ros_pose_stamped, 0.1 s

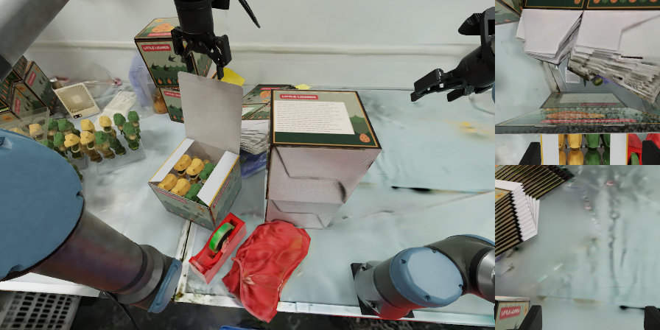R 376 -435 420, 46 2 -89, 4 -100 0, 87. L 421 147 445, 1 0 -100, -34 -94 0, 88. Camera -118 0 756, 61 4 -79, 6 -100 -1
right_pose: {position: {x: 0.3758, y: -0.4351, z: 0.4198}, orientation: {x: -0.971, y: -0.018, z: -0.238, w: 0.004}}
right_gripper: {position: 0.0870}
left_pose: {position: {x: 0.4213, y: 0.1471, z: 0.4447}, orientation: {x: -0.985, y: 0.175, z: -0.003, w: 0.001}}
left_gripper: {position: 0.0876}

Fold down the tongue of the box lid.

left_pose: {position: {x: 0.4294, y: 0.1438, z: 0.4409}, orientation: {x: -0.985, y: 0.175, z: -0.003, w: 0.000}}
